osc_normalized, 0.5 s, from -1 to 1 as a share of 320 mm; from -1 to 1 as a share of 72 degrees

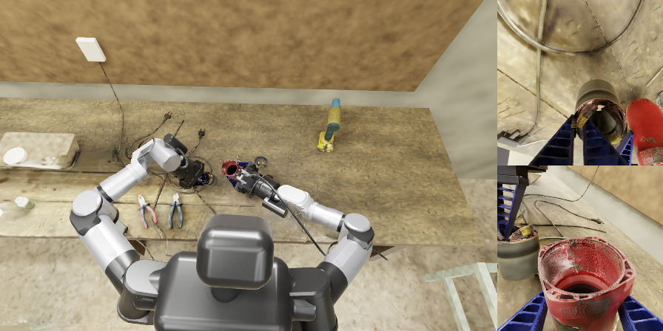R 495 40 118, 53 82 -21, 82 -44 36, 64. L 435 153 104, 12 -32 -94, 81 -51 28, 11. Camera -47 -48 1130, 49 1 -87, 5 -100 1

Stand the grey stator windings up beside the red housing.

[-0.081, -0.027, -0.105, 0.160, 0.203, -0.004, 0.54, -0.023, -0.054, -0.115, 0.239, 0.083, -0.056, 1.00]
